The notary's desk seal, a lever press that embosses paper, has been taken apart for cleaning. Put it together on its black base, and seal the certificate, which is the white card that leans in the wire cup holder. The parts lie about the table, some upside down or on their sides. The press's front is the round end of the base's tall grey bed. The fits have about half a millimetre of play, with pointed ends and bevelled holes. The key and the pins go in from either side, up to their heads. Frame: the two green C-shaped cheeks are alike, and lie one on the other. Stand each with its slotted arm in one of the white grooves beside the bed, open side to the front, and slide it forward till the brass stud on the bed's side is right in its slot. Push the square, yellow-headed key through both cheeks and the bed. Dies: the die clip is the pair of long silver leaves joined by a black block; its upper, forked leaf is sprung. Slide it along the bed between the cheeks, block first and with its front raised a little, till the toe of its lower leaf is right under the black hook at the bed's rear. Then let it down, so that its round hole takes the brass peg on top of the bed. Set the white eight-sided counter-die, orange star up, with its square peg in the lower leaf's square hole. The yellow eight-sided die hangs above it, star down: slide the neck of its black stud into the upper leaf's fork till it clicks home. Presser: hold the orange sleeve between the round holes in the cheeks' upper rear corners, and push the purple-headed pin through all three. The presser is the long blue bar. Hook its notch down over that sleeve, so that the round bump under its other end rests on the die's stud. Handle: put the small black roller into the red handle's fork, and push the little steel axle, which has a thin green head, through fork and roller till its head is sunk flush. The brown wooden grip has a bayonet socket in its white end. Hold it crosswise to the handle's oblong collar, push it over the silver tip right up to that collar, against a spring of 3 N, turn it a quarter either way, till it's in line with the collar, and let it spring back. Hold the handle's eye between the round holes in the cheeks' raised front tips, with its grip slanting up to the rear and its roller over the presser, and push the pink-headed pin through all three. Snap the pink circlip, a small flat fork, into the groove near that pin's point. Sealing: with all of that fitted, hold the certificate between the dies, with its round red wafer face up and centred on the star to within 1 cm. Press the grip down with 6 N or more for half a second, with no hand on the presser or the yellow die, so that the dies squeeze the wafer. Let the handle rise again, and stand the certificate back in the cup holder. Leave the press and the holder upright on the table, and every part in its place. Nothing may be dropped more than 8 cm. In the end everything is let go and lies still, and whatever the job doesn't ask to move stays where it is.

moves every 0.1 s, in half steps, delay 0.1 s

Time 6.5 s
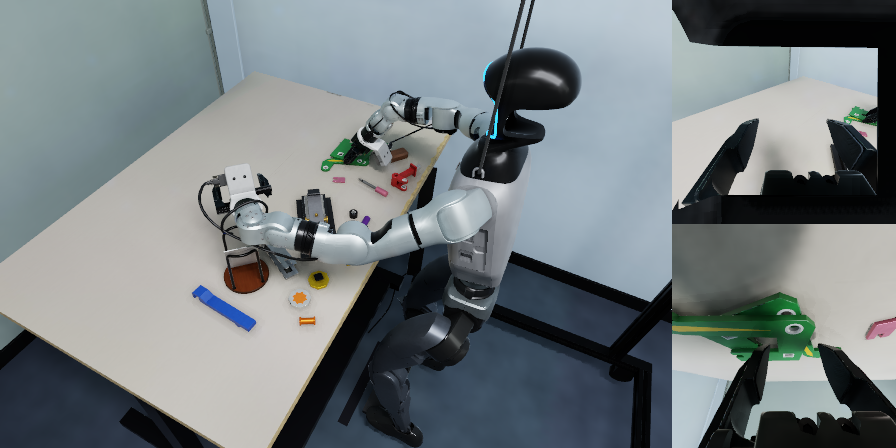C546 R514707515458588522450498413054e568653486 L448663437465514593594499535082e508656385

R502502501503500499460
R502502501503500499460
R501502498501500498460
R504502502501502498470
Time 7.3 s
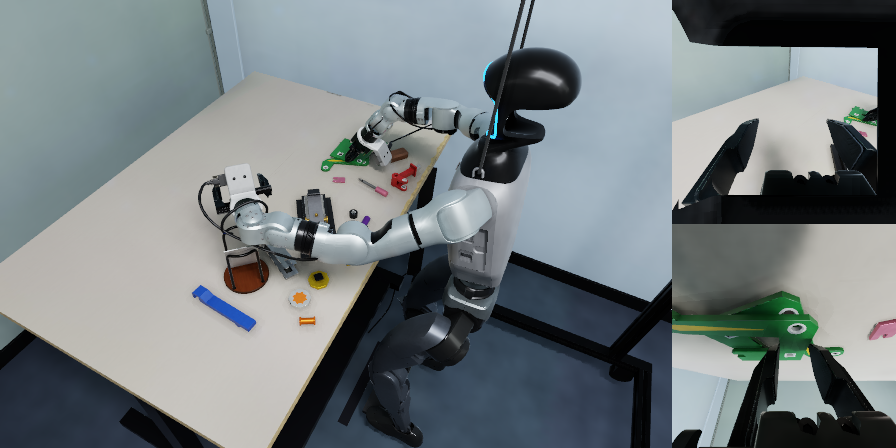C546 R514707515458588523450499413032e567653486 L448663437465514593594499535082e508656385

hold
hold
R500490500
R500478500
R500460496496504500490
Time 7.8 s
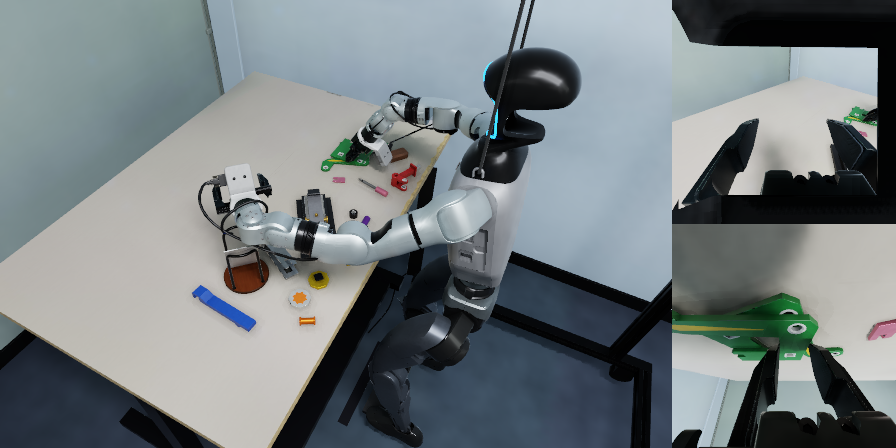C546 R514707515458588523450499413032e568652486 L448663437465514593594499535082e508656385

R493446492491508505490
R487440481480516508490
R484440473472522511490
R485442466466528515490
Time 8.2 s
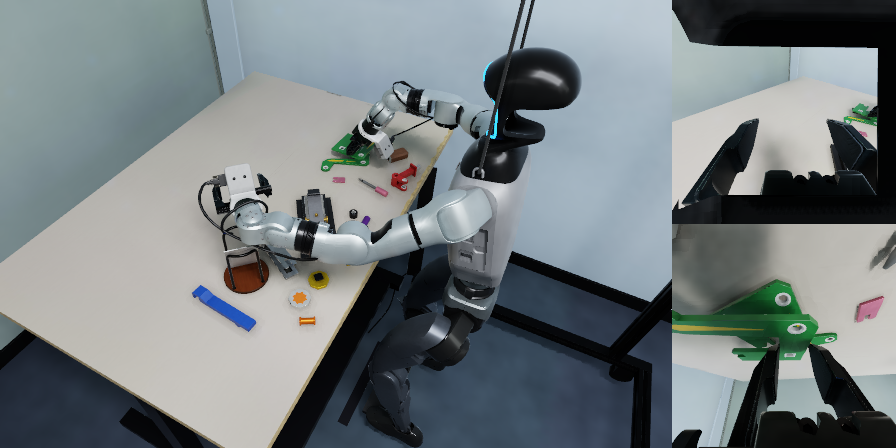C546 R514700514460589520444494417032e569649487 L448663437465514593594499535082e508656385

R485442466464530516490
R483444465464530516490
R482450463464528516490
R483458465464530516490
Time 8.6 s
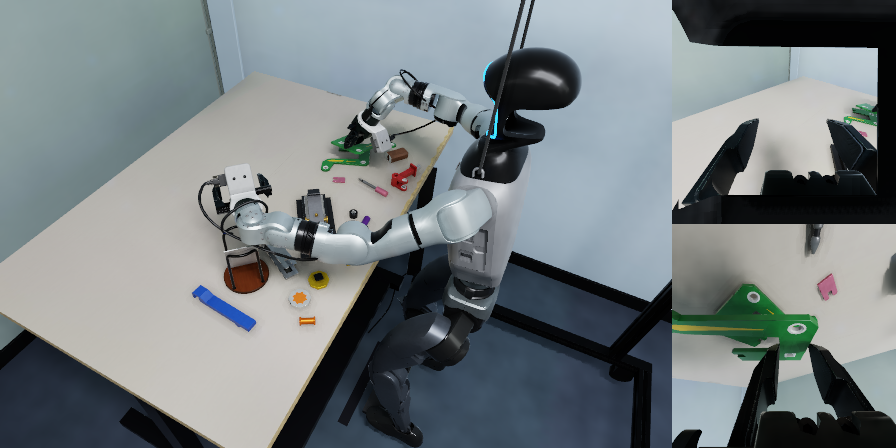C546 R513692509457590511431476431032e570648488 L448663437465514593594499535082e508656385

R481460466463530518490
R479460466465530519490
R481460466465530519490
R481462466465530519490
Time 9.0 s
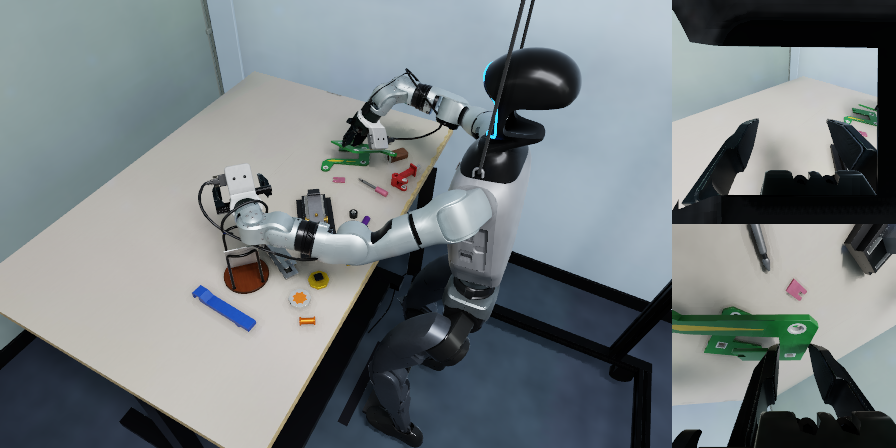C546 R512689503453588502422460451032e572651488 L448663437465514593594499535082e508656385

R480462468463530518490
R480464468463530518490
R480466468465530517490
R481468466465530517490
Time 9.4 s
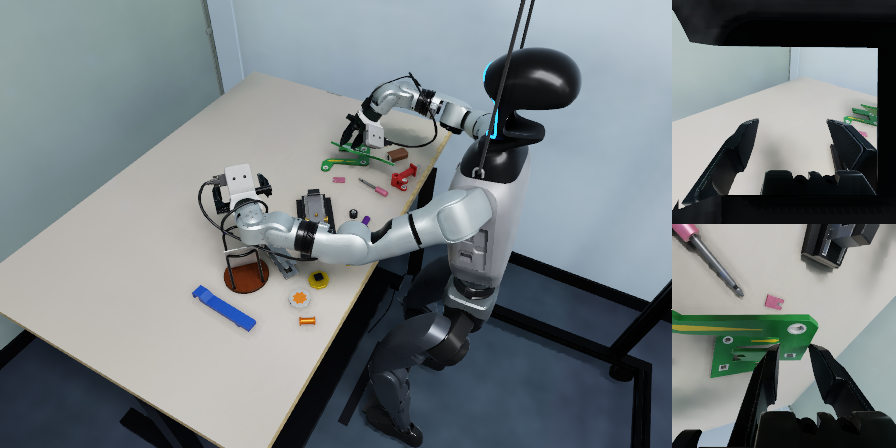C546 R510686498447585494418448476032e575655488 L448663437465514593594499535082e508656385

R481468465465530519490
R481468466463532518490
R481468466463532518490e512514497
R482470469465530517490e508514497
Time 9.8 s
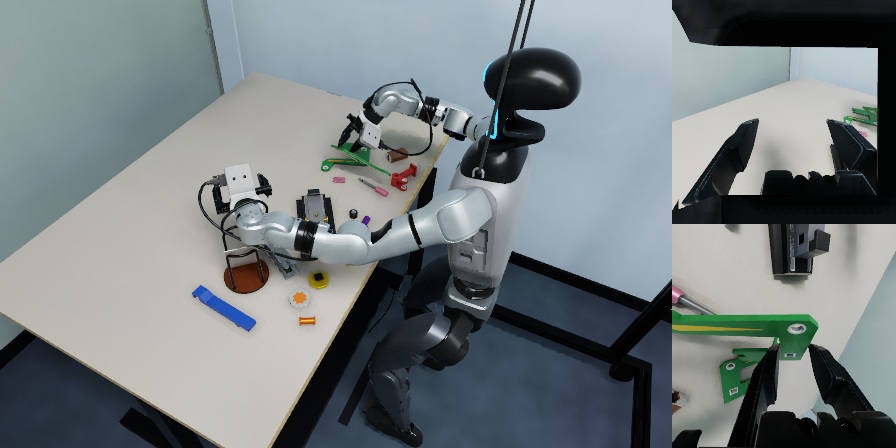C546 R509683492440579488420440502032e577659487 L448663437465514593594499535082e508656385

R485474471465530517490
R484478468466530515490
R483472470465532517490
R482472472465532517490
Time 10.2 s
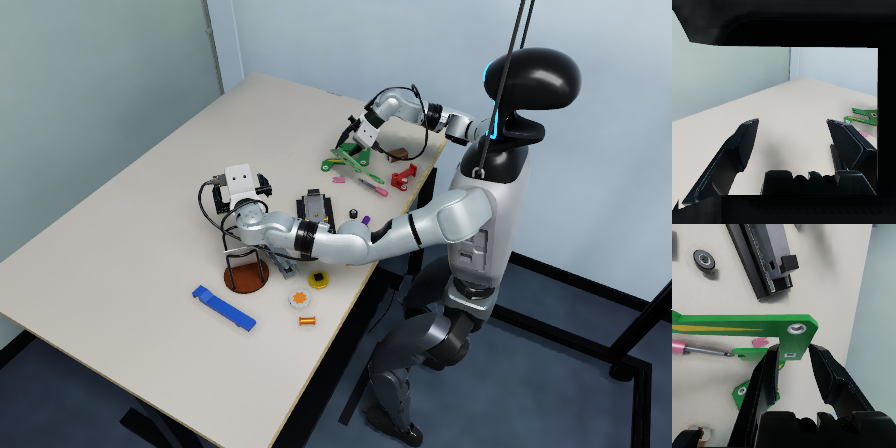C546 R507682487433573484426439529032e579662486 L448663437465514593594499535082e508656385

R486474473465532517490
R486474473465532517490
R488476474465532517490
R487480476466532515490
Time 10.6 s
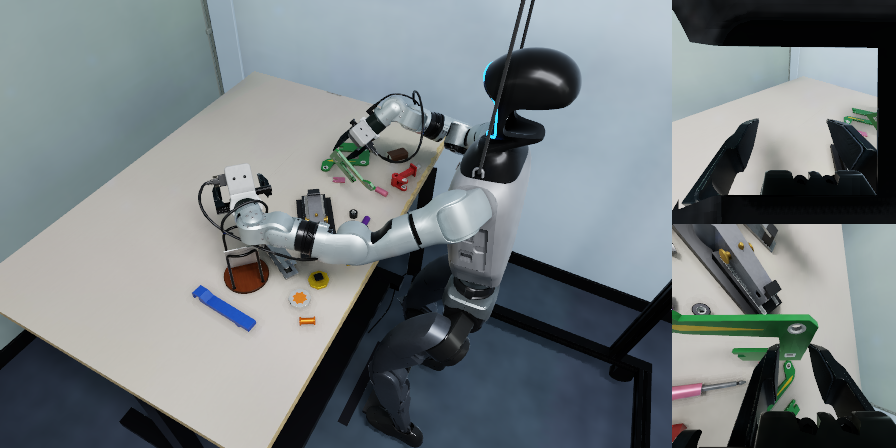C546 R505680481426565483438443554032e578667483 L448663437465514593594499535082e508656385

R487484476466534515490
R489486477469534514490
R491488478469534514490
R491492482471534515490
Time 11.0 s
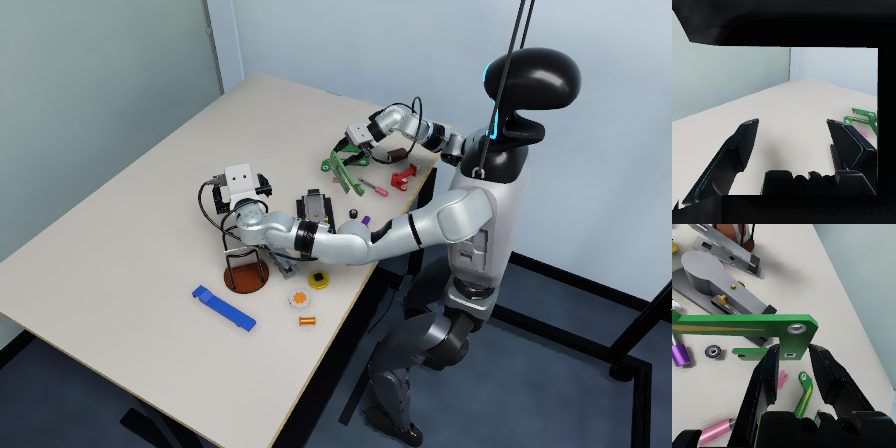C546 R503679475419557484453454575032e576673478 L448663437465514593594499535082e508656385

R489498481469534514490
R491506482469534514490
R491510482470534512490
R492512485474532512490
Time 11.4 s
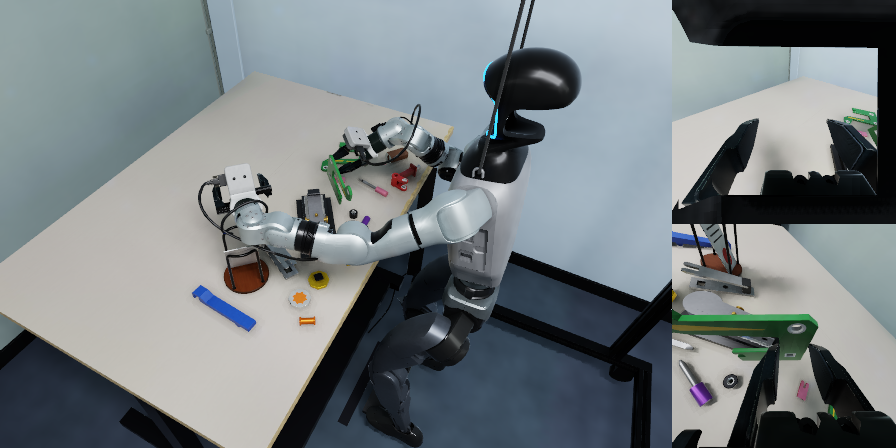C546 R501681469414549489470469590032e574679470 L448663437465514593594499535082e508656385

R493508488479528512490
R494506490482522509490
R495500496489514508490
R493498497496510505490
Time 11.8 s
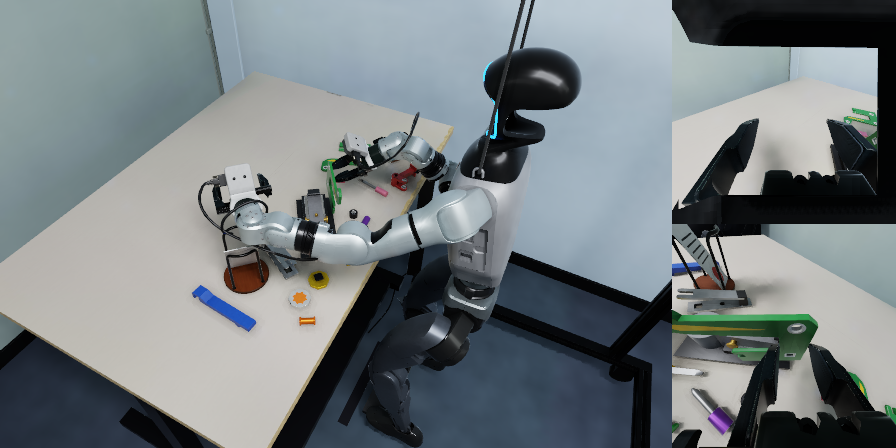C546 R500684466410544495485481597032e573683462 L448663437465514593594499535082e508656385

R489498495498506504490
R485500490498504504490
R485500489498504504490
R485496489499502506490
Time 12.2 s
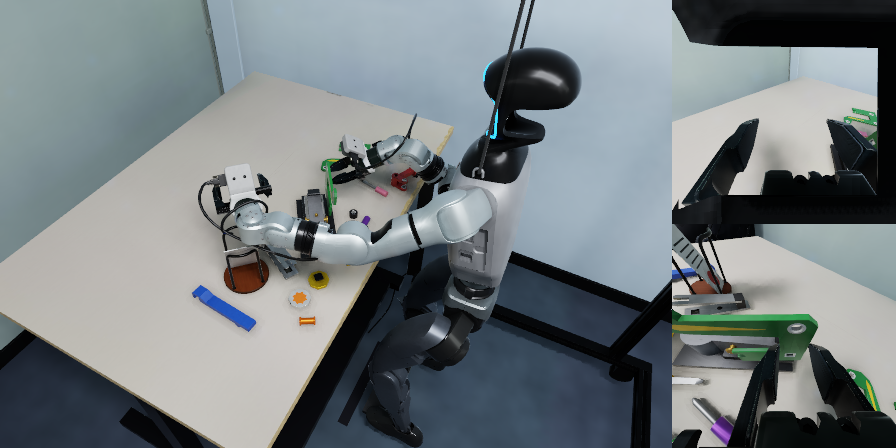C546 R498685466410544497490484598032e572684459 L448663437465514593594499535082e508656385

R490494493
R494492495
R497494496
R498492495
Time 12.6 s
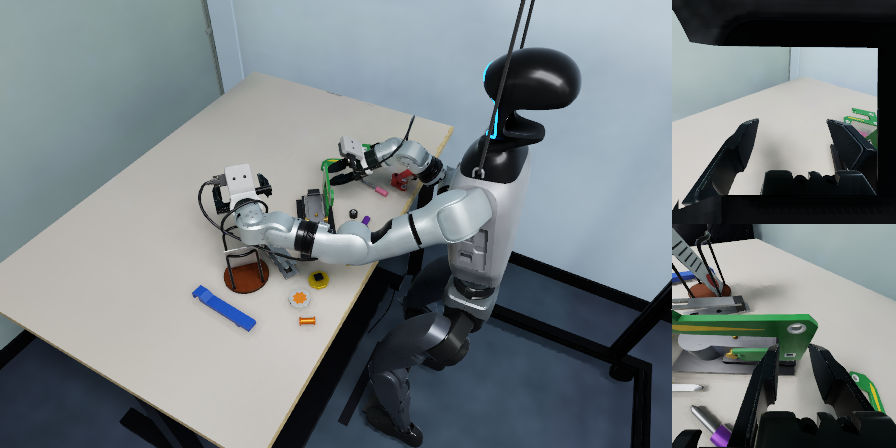C546 R497685465410543498491485598032e572684458 L448663437465514593594499535082e508656385

R498492495
R498494495
R497494496
R499496497
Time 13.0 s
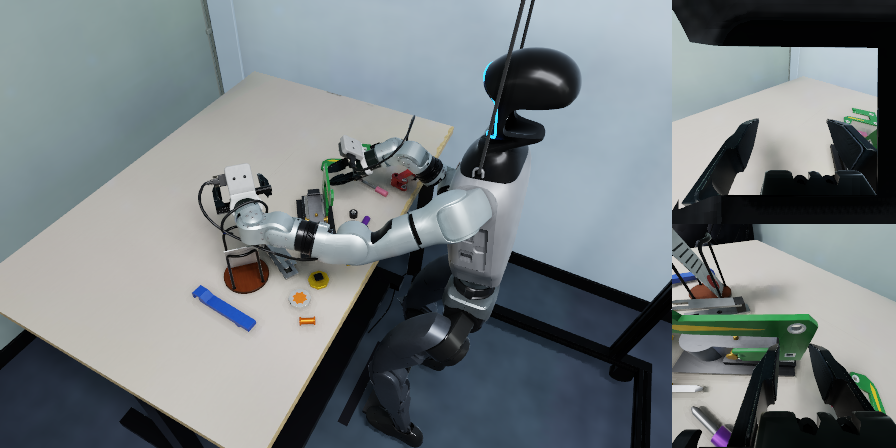C546 R497685465409542498491485598032e572684457 L448663437465514593594499535082e508656385

R499496497
hold
hold
hold
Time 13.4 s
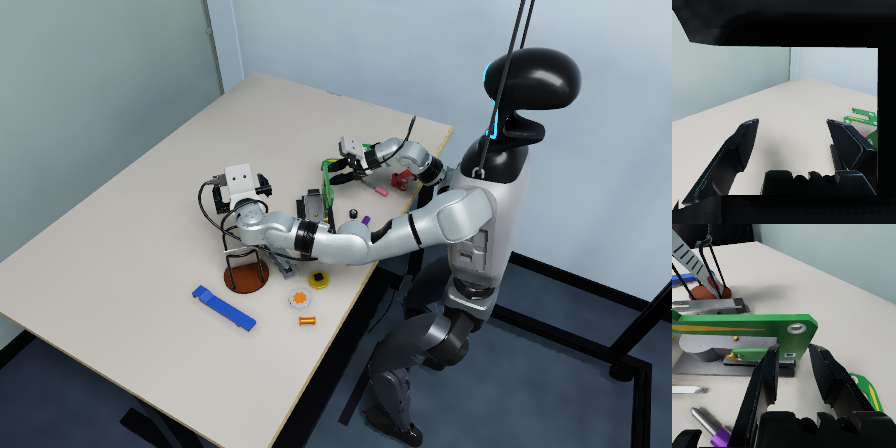C546 R497684465409541498491484598032e572684457 L448663437465514593594499535082e508656385

R497500501500502500490
R496500505502506501490
R492502503
R489504499
R492504498
R496504500
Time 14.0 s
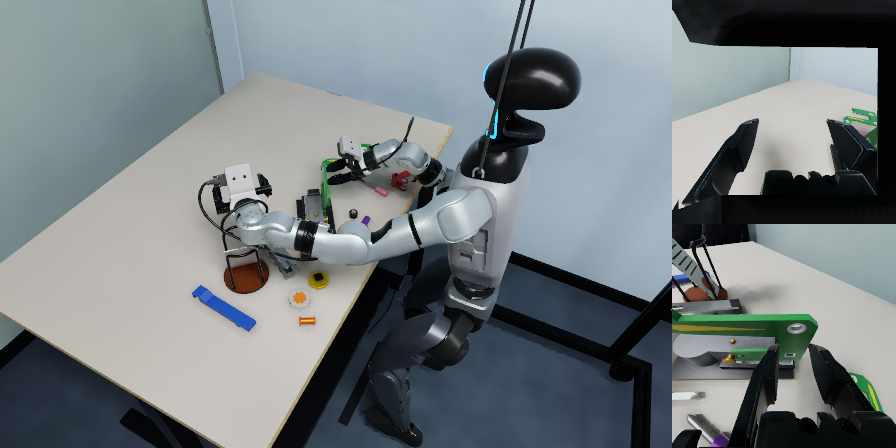C546 R496685465409541501494484598032e571684456 L448663437465514593594499535082e508656385

R497502501
R497502501
R498506499
R497510496
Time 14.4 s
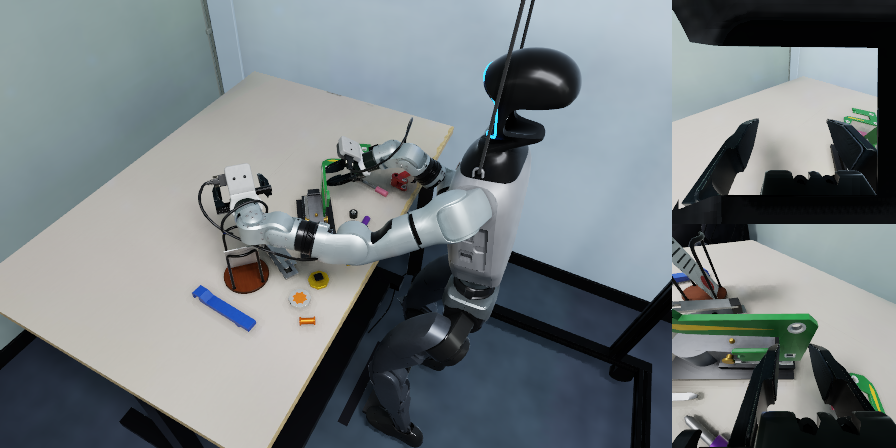C546 R495685465409541501494483598032e571684456 L448663437465514593594499535082e508656385

R497514496
R497516496499498497490
R497516496500498496490
R495516496500498491490
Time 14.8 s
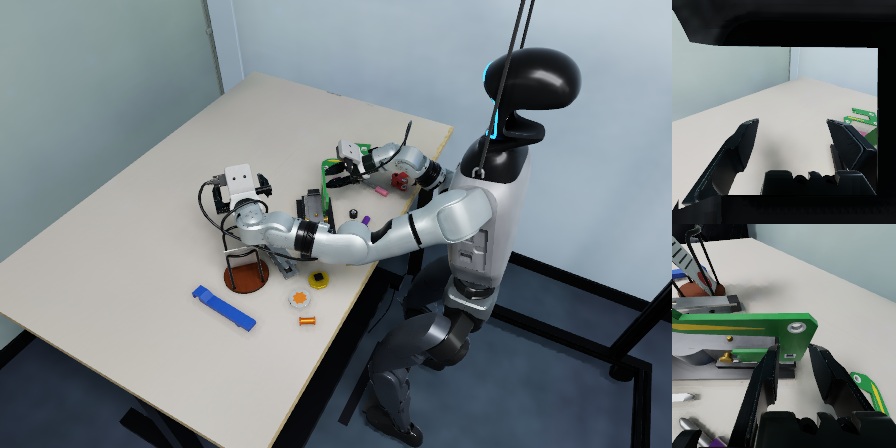C546 R495687465409542502494483598032e571685455 L448663437465514593594499535082e508656385

R495516496500498491490
R497518496499498488490
R499516497500498491490
R501514498499500493490
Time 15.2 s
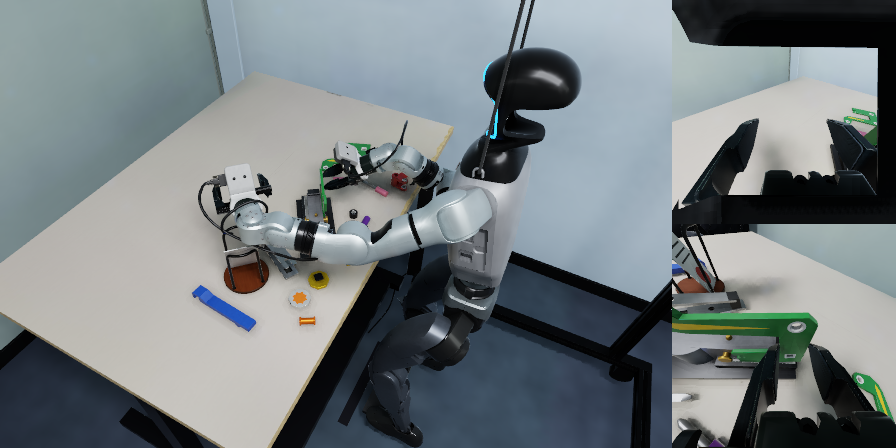C546 R494689465410544501493483598032e570684456 L448663437465514593594499535082e508656385

R503512499
R503512499
R503512499
R502512501
R503510499
R503510499
R503514499
R503518499
R503518499
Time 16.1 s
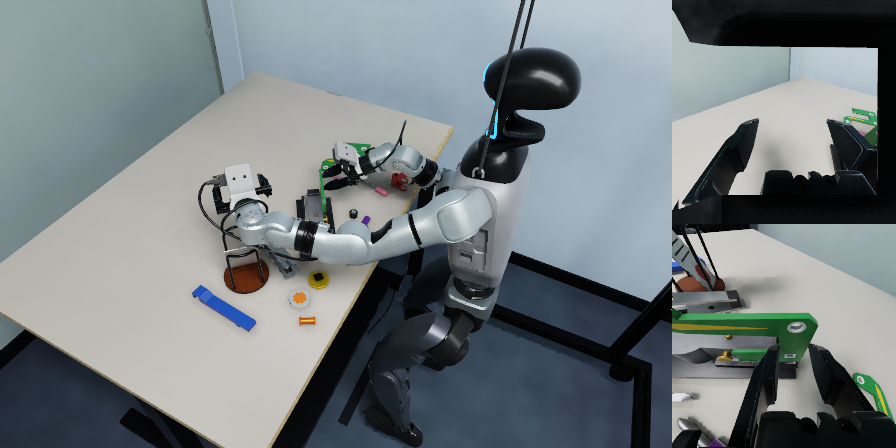C546 R494689465411545501492483598032e570684456 L448663437465514593594499535082e508656385

R503514499
R503512499
R504512500
R504512500
R504512500
R504512500
R504512500
R504512500e509494528
R504512500e513486557
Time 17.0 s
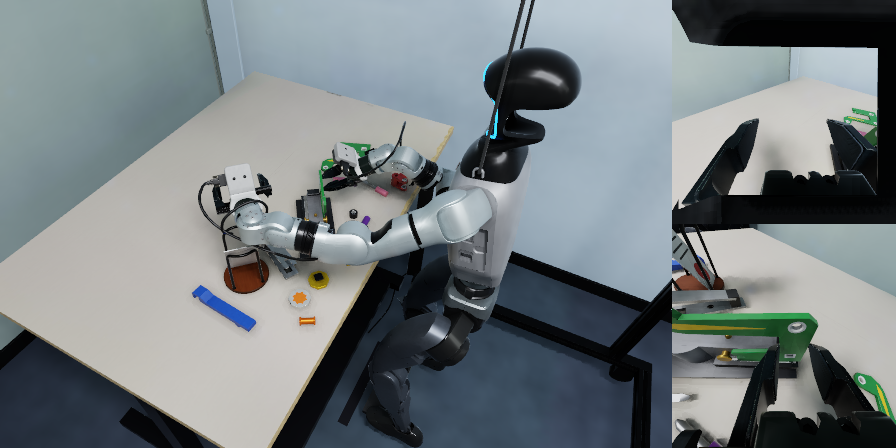C546 R494689465411545501492482598032e570684457 L448663437465514593594499535082e508656385

R504512497e515476576
R504514495496500494490e513468575
R504512495496500494490e512458577
R506514496496500494490e510452571
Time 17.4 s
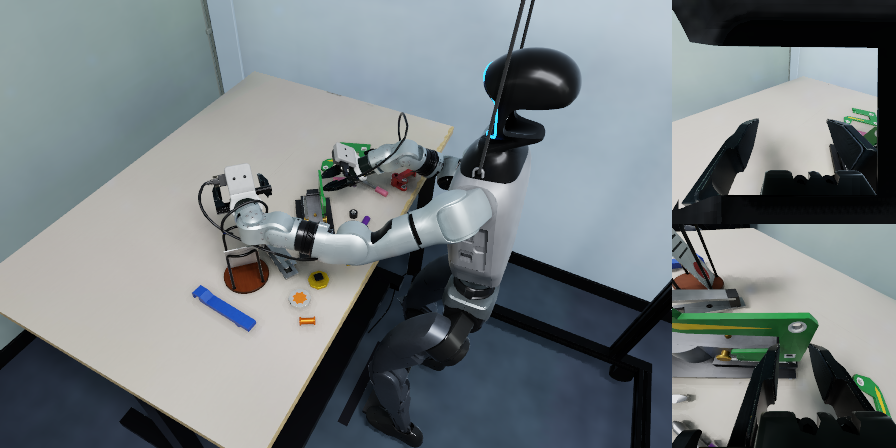C546 R494689465411545501492480598032e572680467 L448663437465514593594499535082e508656385

R509516495494500495490e509454560
R508518497494502495490
R507512503496502494490
R507512508497504492490
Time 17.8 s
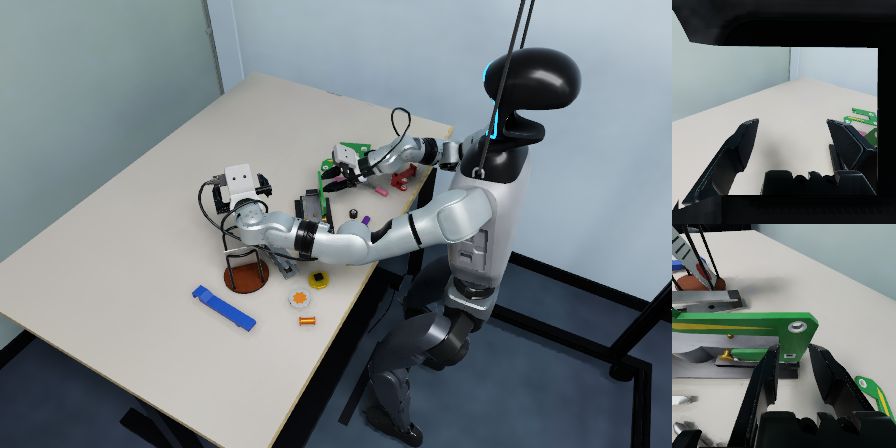C546 R493689464410544501492481598032e573674476 L448663437465514593594499535082e508656385

R508510511499502493490
R507508512500504496490
R508508511500504496490
R507508512500504496490
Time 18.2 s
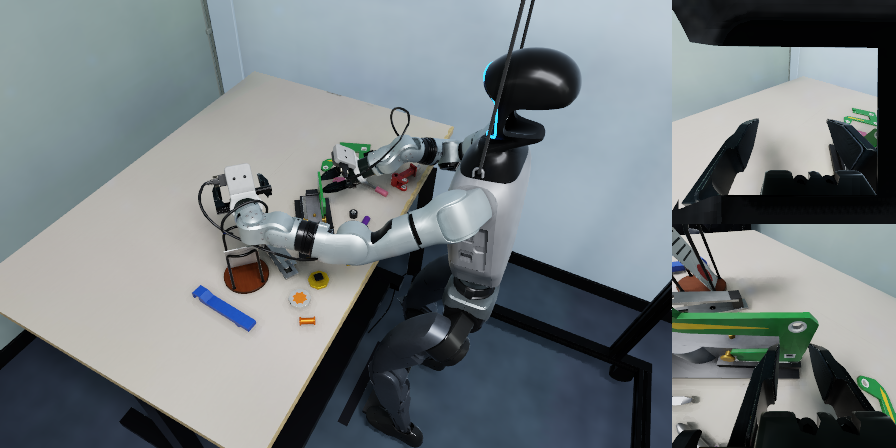C546 R493690464410544500492482598032e573674476 L448663437465514593594499535082e508656385

R509508513501504494490
R506508510501502498490
R506508505502502501490
R506506501
R506506501
R508508497
R508508497
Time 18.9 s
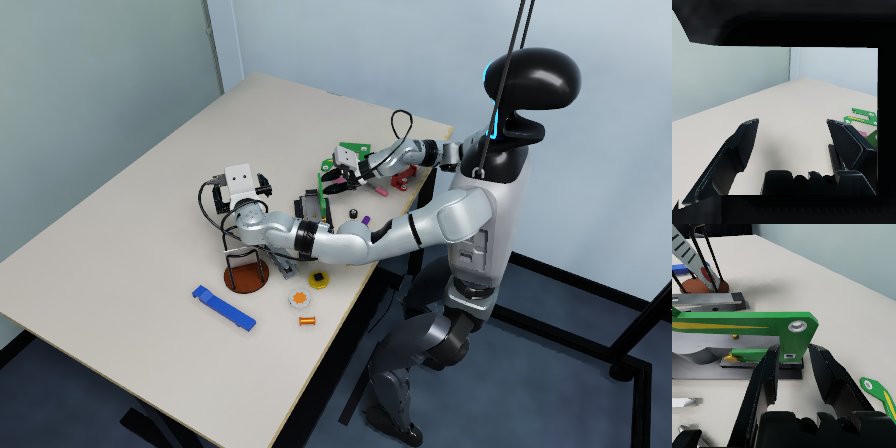C546 R493690462409542500492482598032e573675475 L448663437465514593594499535082e508656385

R509508500
R510510507498504495490
R508516511492502494490
R507520512486502493490
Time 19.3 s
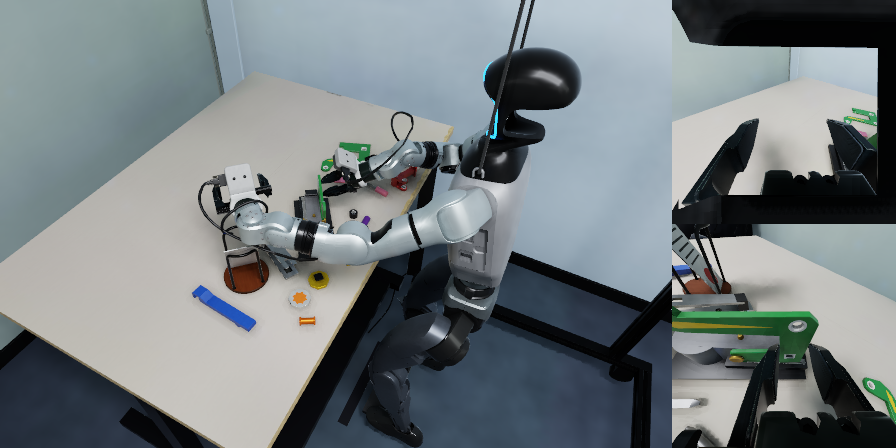C546 R493690461409542500492482598032e573675475 L448663437465514593594499535082e508656385

R507524514480500491490
R508526515478502490490
R510526516478502490490
R510526516478502490490
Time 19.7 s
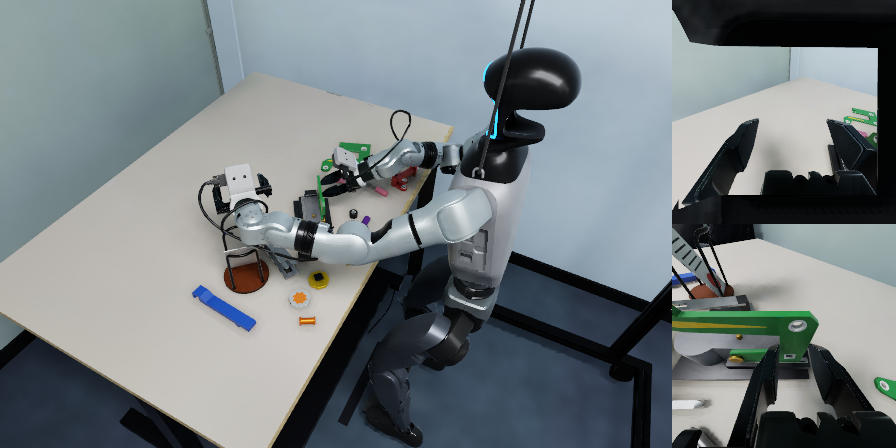C546 R493691461409542496491491599032e574676474 L448663437465514593594499535082e508656385

R510520511485502490490
R509516504493502492490
R512512499496504494490
R511512496499504493490
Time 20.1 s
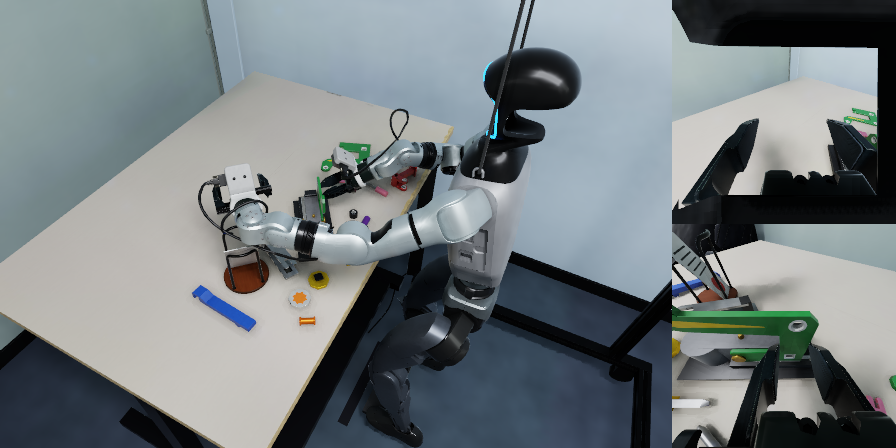C546 R493693461410542492491499600032e574676474 L448663437465514593594499535082e508656385

R511510496497502492490
R509512500497500492490
R510510502497500492490
R510510502497500492490
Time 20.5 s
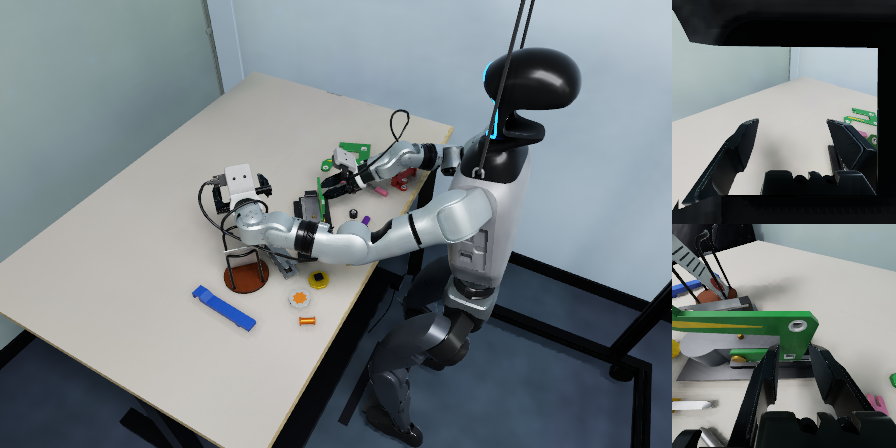C546 R493693461410542494492499600032e574677474 L448663437465514593594499535082e508656385

R510510502497500492490
R510510502497500492490
R510510502497500492490
R510510502497500492490
R512512499499500493490
R511512496499500493490
R510510498498500495490
R509510500496500494490
R510510502496500494490
R510510502497500492490
R510510502497500492490
R510510502497500492490
R508510502498500495490
R509510500499500493490
R504504500499500497516
R499500502500500500516
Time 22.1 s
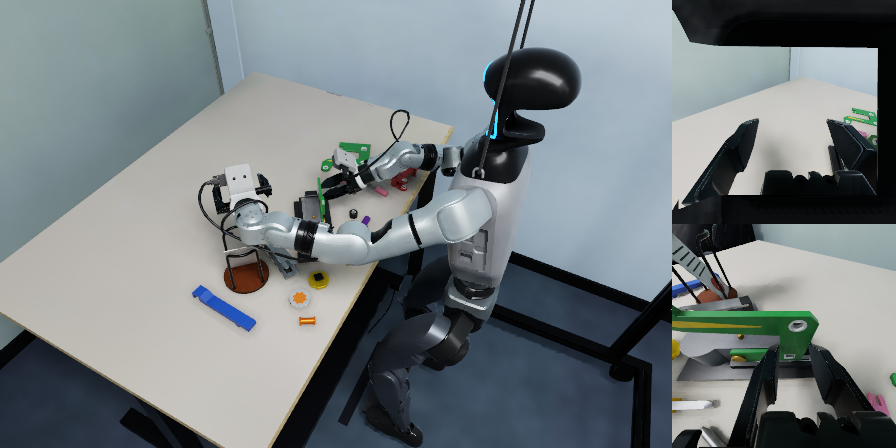C546 R493693460410542494493499600032e575677473 L448663437465514593594499535082e508656385

R512494503500500500514
R521484512
R539476516
R546470524498504499495
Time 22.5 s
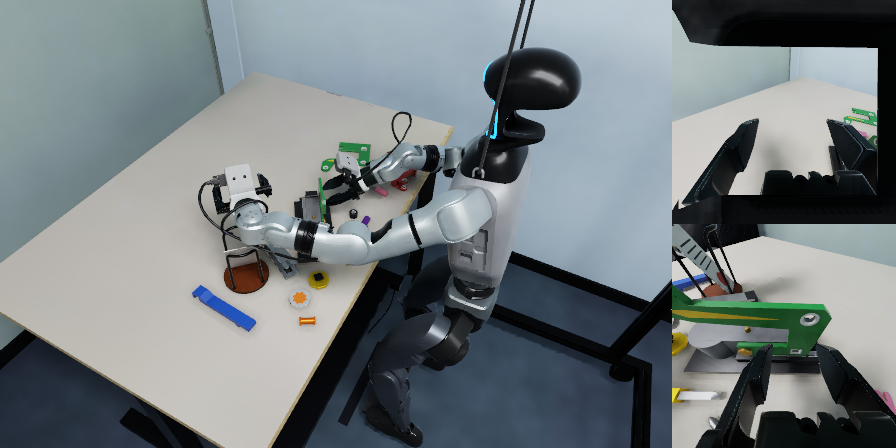C546 R496694458411544490489499599047e576677474 L448663437465514593594499535082e508656385

R542476560500510496495
R536486579500512491500
R530496590501514489500
R530498592501514489500
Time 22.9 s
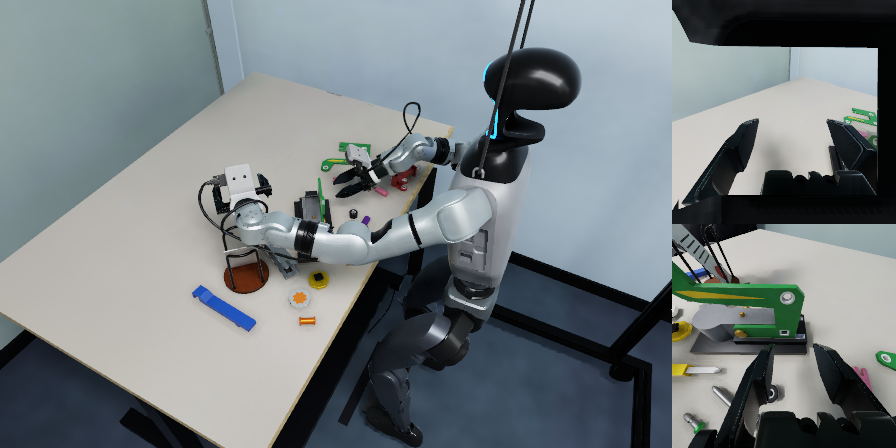C546 R503693465413548492491500600043e582675477 L448663437465514593594499535082e508656385

R530500596501514489500
R530500601501514489500
R520494578499512493500
R518490579501514494500
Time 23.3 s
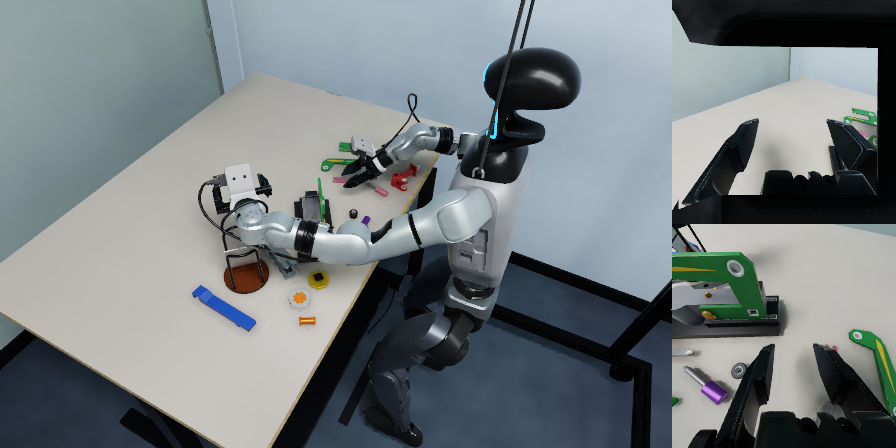C546 R508696477417555495495501600043e587671482 L448663437465514593594499535082e508656385

R523490586502514492500
R528490604502516490500
R518484584503514495500
R517484586504514497500
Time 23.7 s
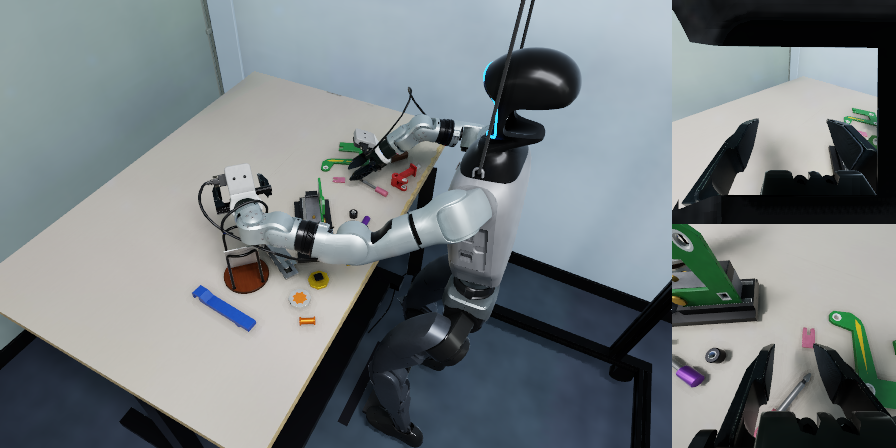C546 R512698486421561496497504600043e588668484 L448663437465514593594499535082e508656385

R521484592506516496500
R524484602507516494500
R517482581506514496500
R515480576506514496500
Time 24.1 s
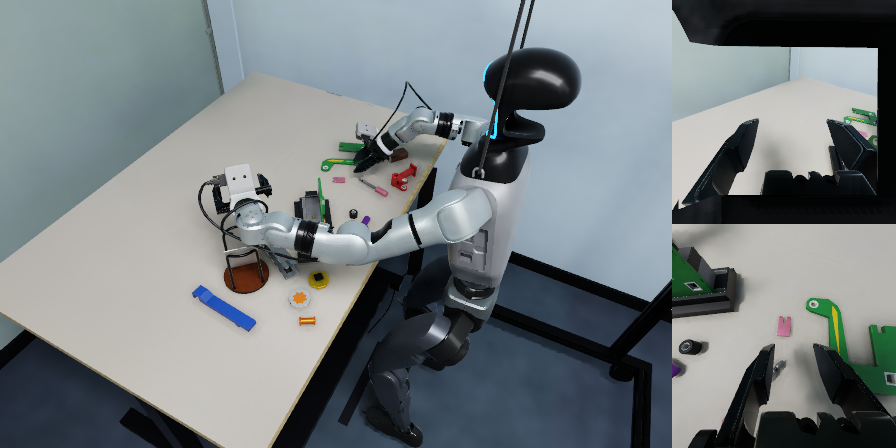C546 R516700496425566498501505600043e589665486 L448663437465514593594499535082e508656385

R513480570507514499500
R515478571509514500500
R513476566508512502500
R509472560508512502500
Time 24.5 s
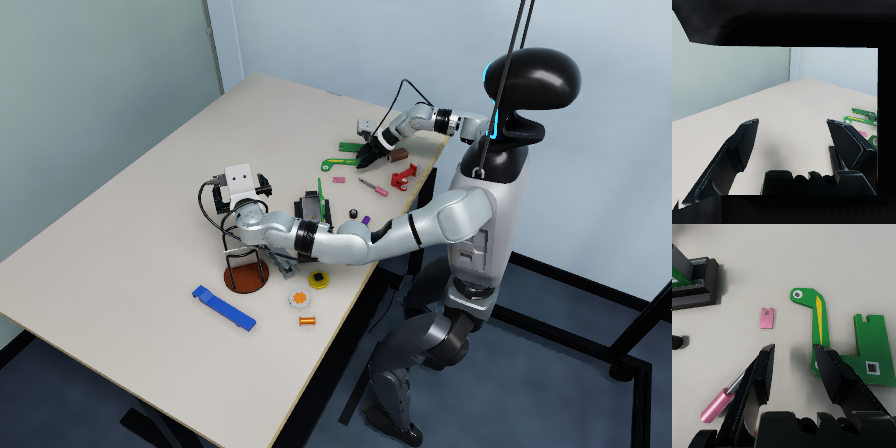C546 R518702502428570499504506600043e588663487 L448663437465514593594499535082e508656385

R506472554507512503500
R502476547509512504500
R497478547509510504500
R494480546509510504500
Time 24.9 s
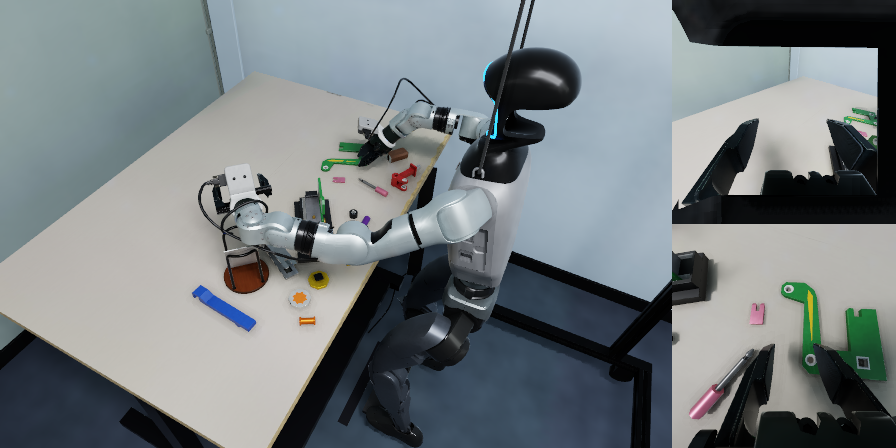C546 R519703506430571499505506600043e587662487 L448663437465514593594499535082e508656385

R495482544508510506500
R496480540508512506500
R497472539509510509500
R496468536507510508500
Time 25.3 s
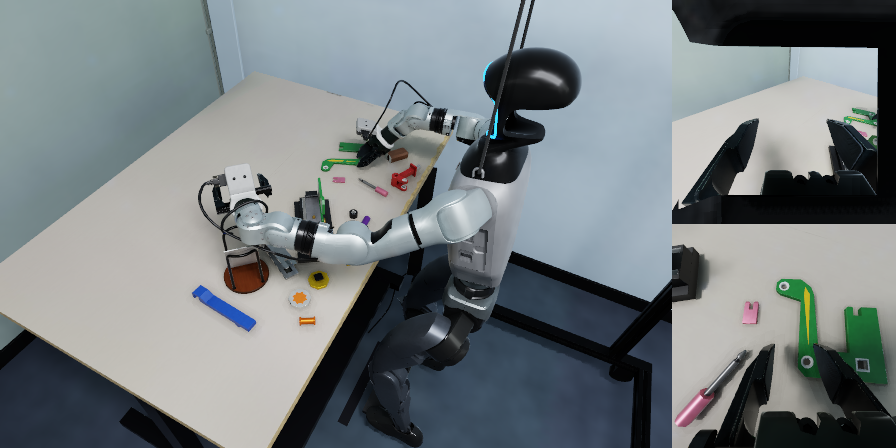C546 R518705507430572499505506600043e585662487 L448663437465514593594499535082e508656385

R498466537509510509500
R500468538508512506500
R499468535508510506500
R497474525506508507500
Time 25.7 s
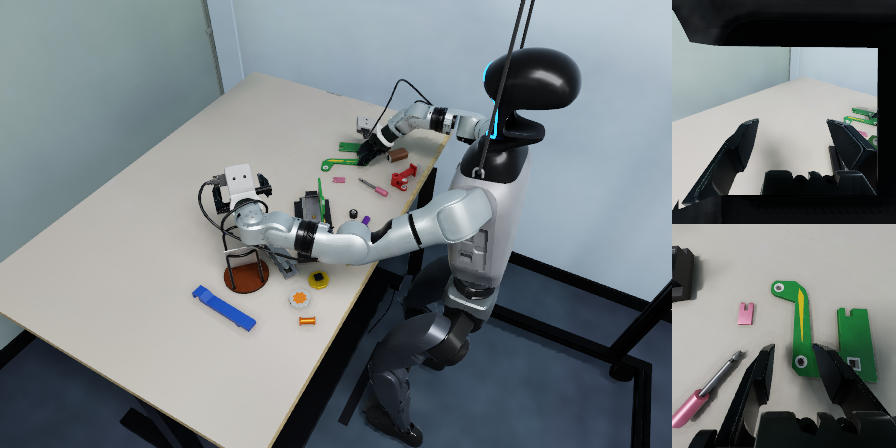C546 R518703509430571502507503600043e585662487 L448663437465514593594499535082e508656385

R499486515503504504500
R500492509
R500496504
hold
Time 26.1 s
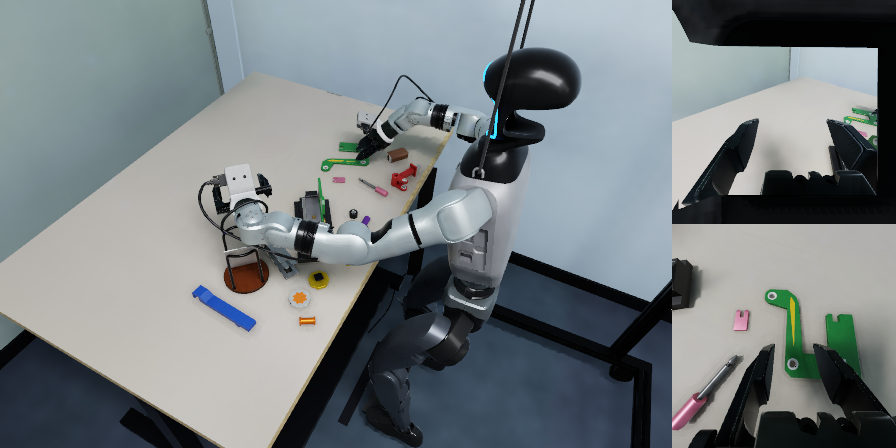C546 R518701511428570504508502600043e585661488 L448663437465514593594499535082e508656385

hold
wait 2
R492512503
R483522503501502503500
R480528506
